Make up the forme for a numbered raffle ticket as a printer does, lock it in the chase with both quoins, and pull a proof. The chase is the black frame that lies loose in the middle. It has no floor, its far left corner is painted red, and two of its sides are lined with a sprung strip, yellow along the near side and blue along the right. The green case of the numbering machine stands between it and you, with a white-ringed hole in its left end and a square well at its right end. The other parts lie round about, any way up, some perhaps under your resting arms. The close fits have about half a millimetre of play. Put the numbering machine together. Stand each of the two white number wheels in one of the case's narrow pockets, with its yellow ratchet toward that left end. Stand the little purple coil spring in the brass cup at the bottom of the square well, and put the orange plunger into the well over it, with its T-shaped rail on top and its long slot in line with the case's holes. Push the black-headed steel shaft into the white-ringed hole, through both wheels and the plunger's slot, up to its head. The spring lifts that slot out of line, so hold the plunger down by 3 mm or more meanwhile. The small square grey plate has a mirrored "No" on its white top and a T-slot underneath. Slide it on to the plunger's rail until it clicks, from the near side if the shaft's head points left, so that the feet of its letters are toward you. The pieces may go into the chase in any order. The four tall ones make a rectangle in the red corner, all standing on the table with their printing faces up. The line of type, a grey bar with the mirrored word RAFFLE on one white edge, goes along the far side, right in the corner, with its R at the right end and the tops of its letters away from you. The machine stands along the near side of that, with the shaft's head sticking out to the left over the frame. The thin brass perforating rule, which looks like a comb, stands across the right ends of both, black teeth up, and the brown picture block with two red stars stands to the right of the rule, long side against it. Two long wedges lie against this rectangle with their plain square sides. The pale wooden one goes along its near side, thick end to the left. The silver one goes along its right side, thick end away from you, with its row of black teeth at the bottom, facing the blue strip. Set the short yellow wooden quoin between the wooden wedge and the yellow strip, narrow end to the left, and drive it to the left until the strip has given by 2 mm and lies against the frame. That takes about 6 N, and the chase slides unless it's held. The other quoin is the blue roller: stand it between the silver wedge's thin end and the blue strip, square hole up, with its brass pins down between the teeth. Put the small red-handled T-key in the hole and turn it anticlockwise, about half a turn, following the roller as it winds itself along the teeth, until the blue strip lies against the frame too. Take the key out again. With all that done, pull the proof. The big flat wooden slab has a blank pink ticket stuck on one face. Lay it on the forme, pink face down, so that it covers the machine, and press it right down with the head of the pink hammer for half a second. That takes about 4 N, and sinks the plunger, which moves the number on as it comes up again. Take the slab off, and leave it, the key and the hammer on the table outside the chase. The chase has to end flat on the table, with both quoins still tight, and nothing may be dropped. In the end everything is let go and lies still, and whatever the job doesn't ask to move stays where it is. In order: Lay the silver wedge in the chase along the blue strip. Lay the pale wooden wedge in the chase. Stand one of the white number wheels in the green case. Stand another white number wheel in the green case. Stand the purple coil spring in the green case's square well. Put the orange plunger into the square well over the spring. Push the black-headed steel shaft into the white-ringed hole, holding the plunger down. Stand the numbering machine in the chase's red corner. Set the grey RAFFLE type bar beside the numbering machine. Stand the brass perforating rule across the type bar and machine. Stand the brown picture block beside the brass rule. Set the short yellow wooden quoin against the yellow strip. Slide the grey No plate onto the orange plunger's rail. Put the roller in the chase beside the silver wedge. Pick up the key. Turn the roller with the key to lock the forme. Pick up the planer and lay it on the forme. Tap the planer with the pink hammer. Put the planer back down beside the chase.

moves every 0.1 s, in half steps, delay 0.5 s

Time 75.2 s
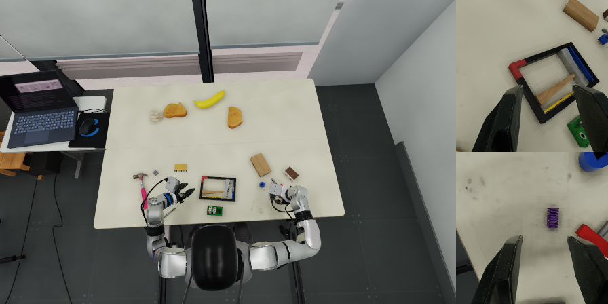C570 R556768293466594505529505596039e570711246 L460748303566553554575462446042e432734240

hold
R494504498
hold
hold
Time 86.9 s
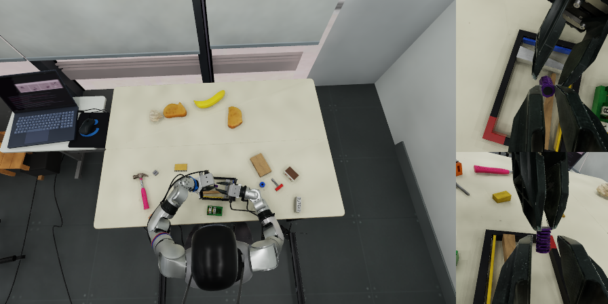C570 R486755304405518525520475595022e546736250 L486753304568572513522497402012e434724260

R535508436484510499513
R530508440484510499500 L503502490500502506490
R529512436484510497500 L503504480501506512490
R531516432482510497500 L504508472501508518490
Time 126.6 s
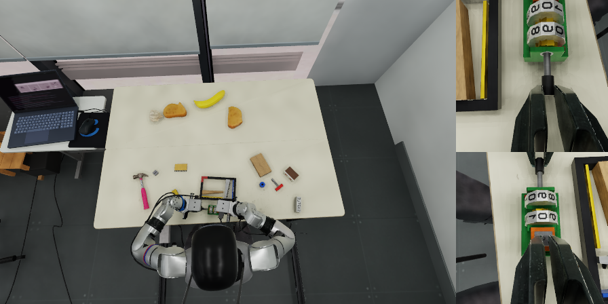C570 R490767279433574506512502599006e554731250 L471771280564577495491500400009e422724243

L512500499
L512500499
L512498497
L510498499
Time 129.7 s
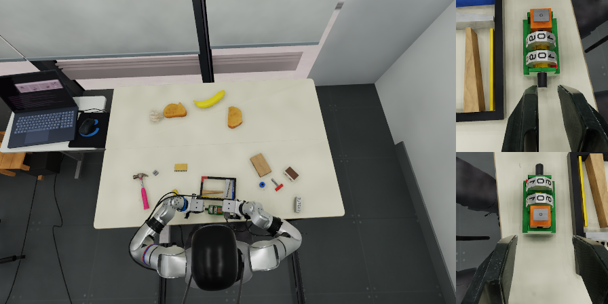C570 R497761278436577506510501600048e559727250 L473763279563577495490502400017e421722243

L494500502
L494500502
L496500502
hold
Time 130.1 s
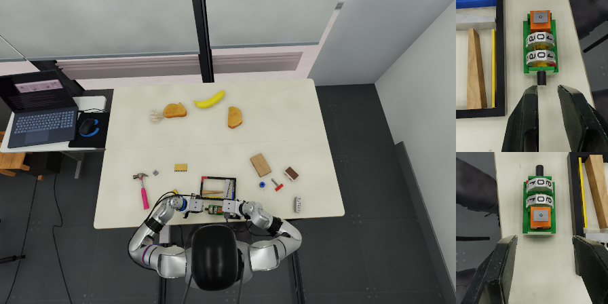C570 R496761278436576506509501600048e559727250 L473762279563577495490501401017e420722243

hold
hold
R492510499
R482522499
R476530500
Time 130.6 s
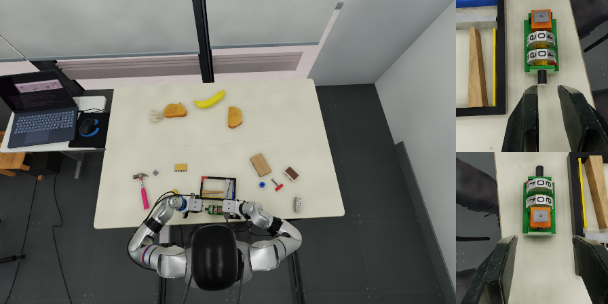C570 R497760278436576506509500600048e559727250 L472762280563577495491501400017e420721243

R478528504
R482524505
R488518503
R490514503
R490512505
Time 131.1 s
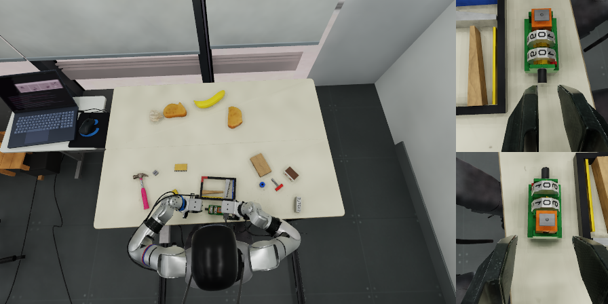C570 R494763277435576503508503600048e557728250 L472762280563577495491501400017e420721243

R488512505
R488512505
R488512505
R490510505
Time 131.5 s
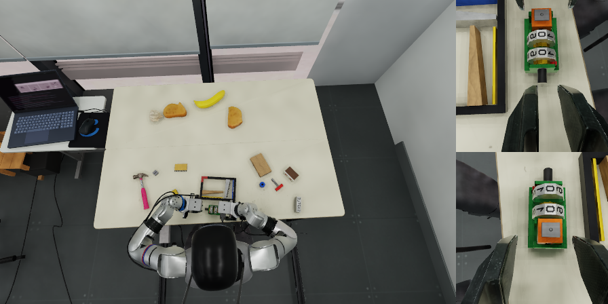C570 R492766277435576504509503600048e555730250 L472762280563577495491501400017e420721243

R494506504502498498495
R496502504502500498495
R496500504
hold
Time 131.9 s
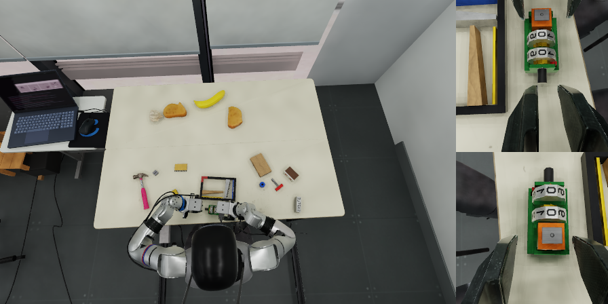C570 R490769277435576504509503600048e554731250 L472762280563577495491501400017e420721243

R498500504
hold
R500500502500500500467
R500500500500500500467
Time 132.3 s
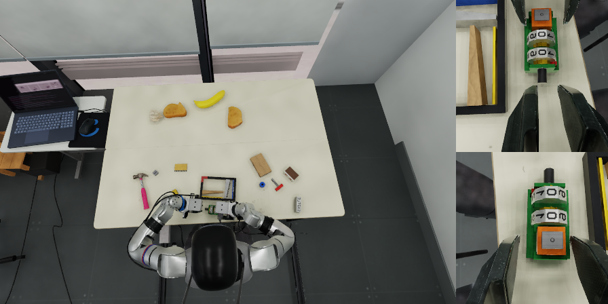C570 R489769277436577503509503600043e553731251 L472762280563577495491501400017e420721243

R500500500500500500480
R498498500500498500489
R498500498500498500489
R498500498500500500489
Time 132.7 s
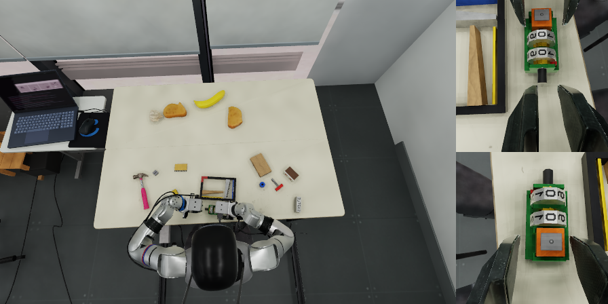C570 R489769278436577504509502600031e553732251 L472762280563577495491501400017e420721243

R500500500
hold
hold
hold
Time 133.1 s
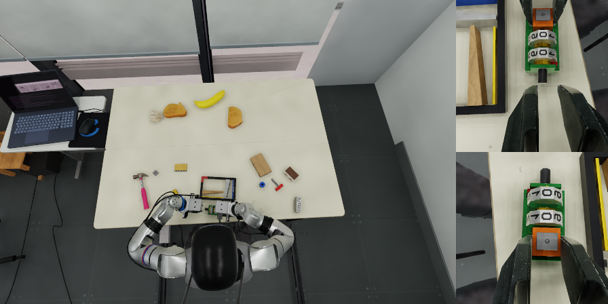C570 R489769278436577505509501600022e553732251 L472762280563577495491501400017e420721243

R500482500 L485496507500488498500
R500464502 L471490516502478496500
R492458530500498502490 L462484523504468494500
R484462559 L462480527504466494500
R485476565500498502490 L466482524504472494500
R485484569 L468482524504474494500
R481488573498496502490 L468484522504474496500
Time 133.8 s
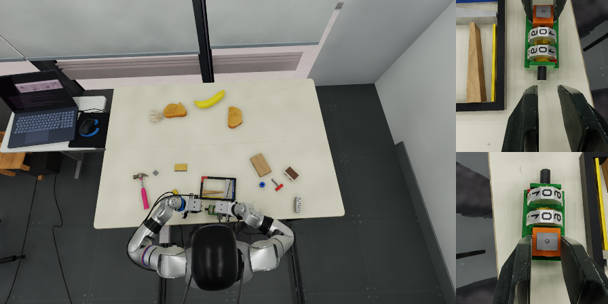C570 R490767278437577505509501600022e552731253 L469762280564577498497500400017e419721241

R478486585 L464484524504470496500
R486490557 L475488516502480498500
R488494555500496502490 L473484520504478496500
R483492565 L464484524504472496500
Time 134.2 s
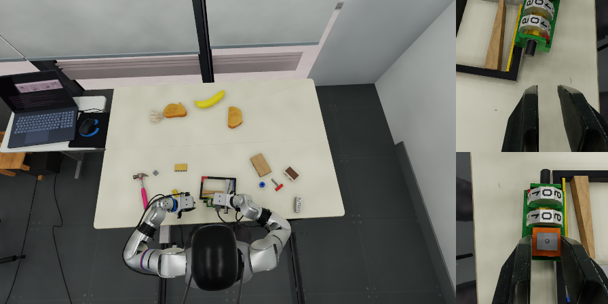C570 R487763288437577504508501600022e549729261 L463760283565575511515501401017e417719237

R481490567 L462486521504472496500
R491506543 L456484525504468496500
R498518522 L454482527504466494500
R495512514 L462486521502472496500
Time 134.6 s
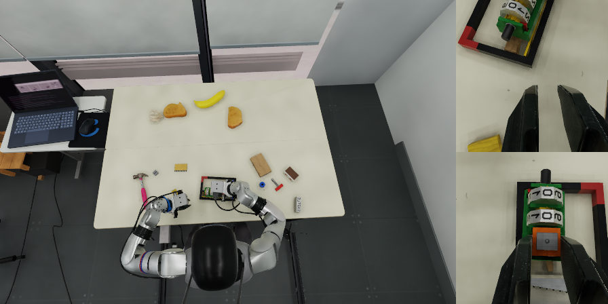C570 R485762299437578502506502600022e544726268 L458758286564574521529502404017e416718234

R497502512 L467488520502474496500
R497494510 L469494518502476498500
R499494508 L469496516502478498500
R499494508 L475496514502482498500
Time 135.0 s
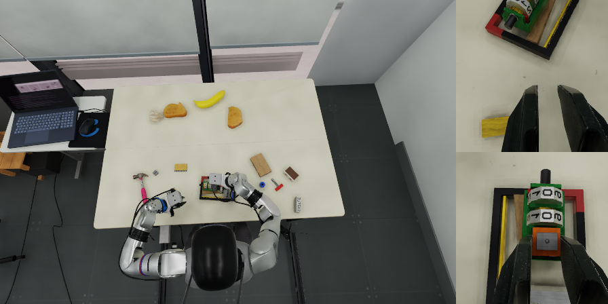C570 R483764306436577501505502600022e540724271 L451756290561572533546502411017e416717231

R499494508 L481498511502486498500
R497494508 L487504507502490498500
R498494506 L494510504
R500494504 L496514504
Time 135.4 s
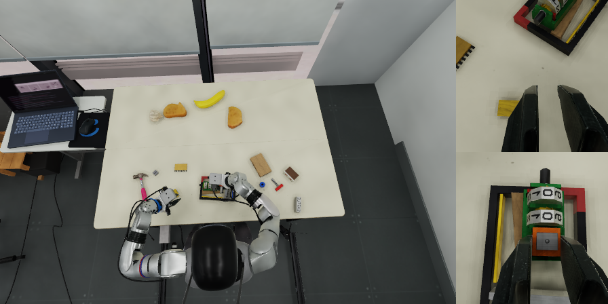C570 R482765306436576501504502600022e539724271 L446754293556571542558502419017e416717229

R500496504 L496516502
R500496504 L496514502
R498496504 L496506502
R500496504 L496504502
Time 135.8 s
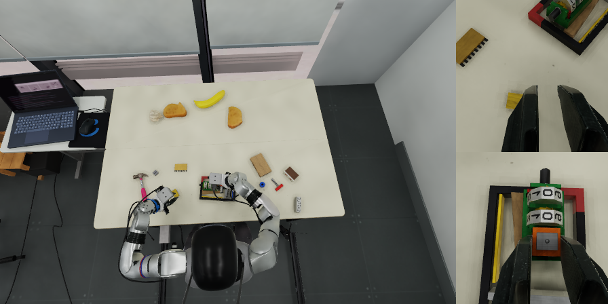C570 R482765307436577501504502600022e539724271 L443755294555570546563501423017e416718229

hold
hold
hold
hold
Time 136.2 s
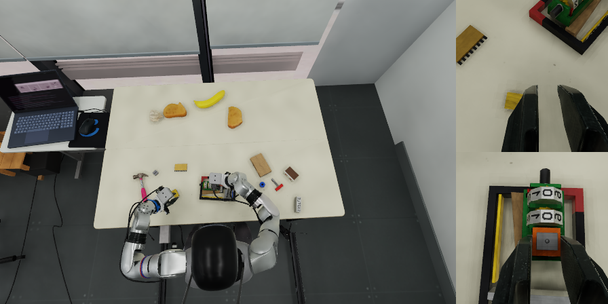C570 R482765307436577501504502600022e539724271 L443757294555569546564501423017e417719229

hold
hold
R500500502500500506490
R500498504501500510490
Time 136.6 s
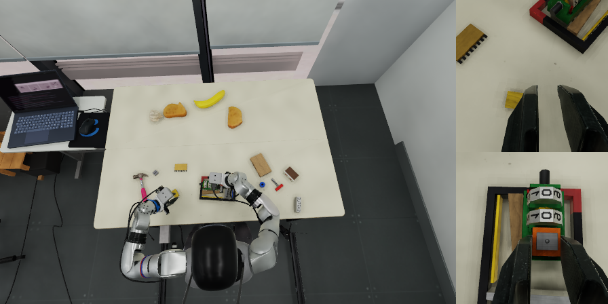C570 R482764307436576502504501600022e539724271 L443757294555570546564501423017e417719229

R502506502501500508490
R502514498
R500516496
R500518496
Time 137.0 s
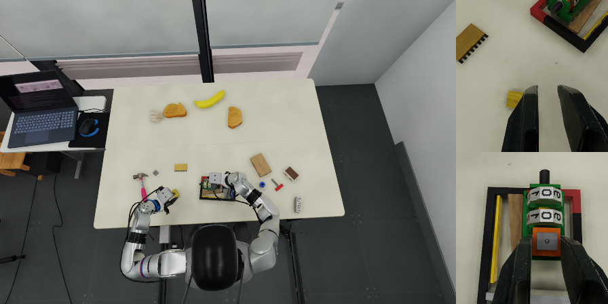C570 R482764308435576502504501600022e539724271 L443757294554570547564502423017e417719229

R498520494
R498520494
R497516490
R495514486
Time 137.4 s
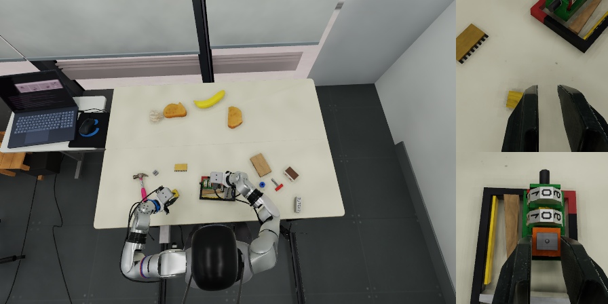C570 R483765309433574503504500600022e539725271 L443757294554570547564502423017e417719229

R493514483
R491512481
R491510483
R493510483
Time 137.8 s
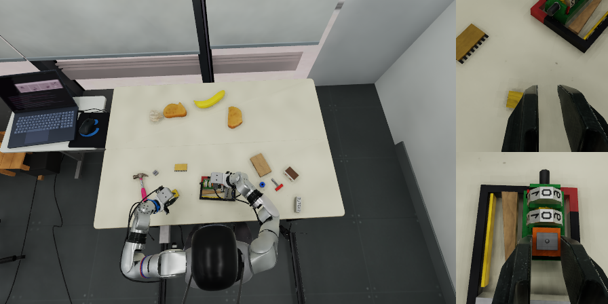C570 R482767309432573503505500600022e539725270 L443757294554570547564502423017e417719229

R495508486
R495508488
R497506490
R497506492
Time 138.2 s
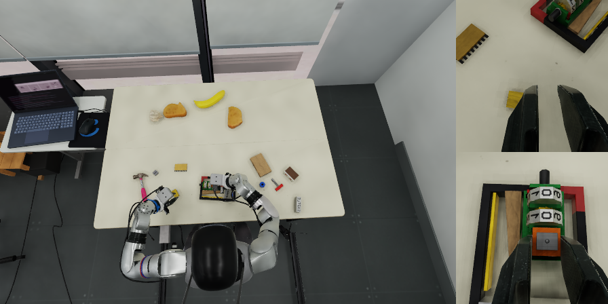C570 R482768307432573503505500600022e539726269 L443757294554570547564502423017e417719229

R497506490
R497506492
R497504492
R498502496
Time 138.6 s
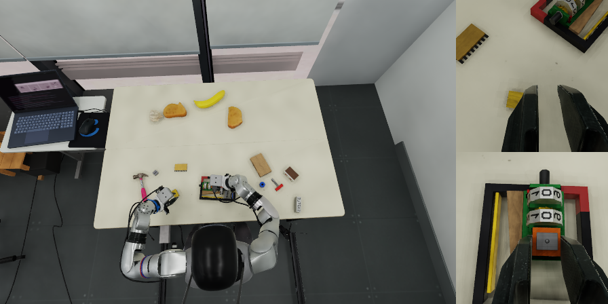C570 R482769306432574504505500600022e539727269 L443757294554570547564502423017e417719229

R498502498
hold
hold
R498502498498500500514
R500502498500500500506
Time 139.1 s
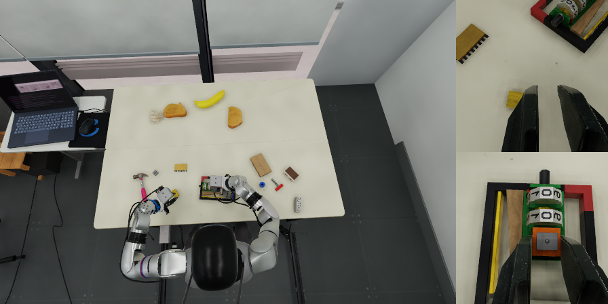C570 R481769306433574503504500600022e539727269 L443757294554570547564502423017e417719229

R502488500
R508472503
R516454501498502496500
R522440500498504494500
R547454493495504484540
R567474485494504475540
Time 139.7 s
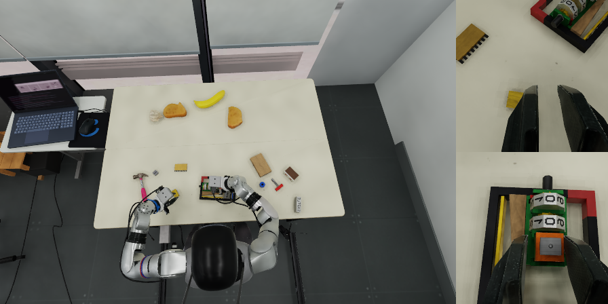C570 R480769305432573502503500600028e539727269 L443757294554570547564502423017e417719229

R577492485494504472540
R576496479494502472522
R579496482496502470510
R581498486496504470500
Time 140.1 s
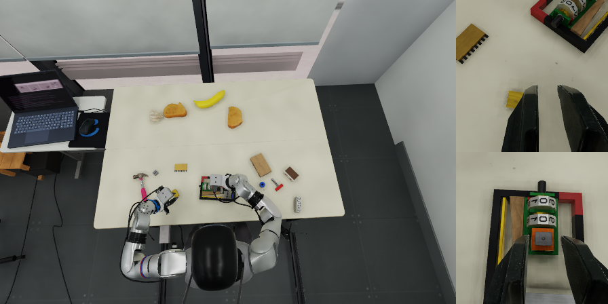C570 R484761305436576503504499600041e543724270 L443757294554570547564502423017e417719229

R579498484496504470500
R583498486498506468500
R585498488498506468500
R583498488498504468500
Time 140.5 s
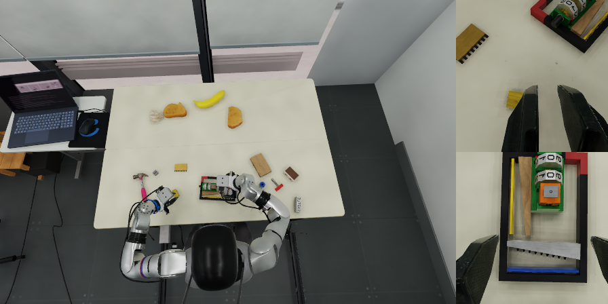C570 R498759302450586501505502600081e550719270 L443757294554570547564502423017e417719229

R587498488498504468500
R585498488498504468500
R587498488498506468500
R589496488498506468500
